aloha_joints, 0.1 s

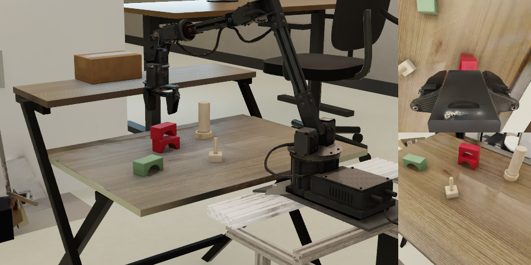R joints 13 23 -11 2 76 -94, 384 95 108, 0 1 -100, 96 29 0, 51. Camera -773 865 429, 77 -58 -27, -60 -80 0
[0.227, 0.410, -0.188, 0.038, 1.327, -1.644, 0.99]

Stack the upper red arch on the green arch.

[0.186, 0.474, -0.217, 0.032, 1.297, -1.674, 1.00]
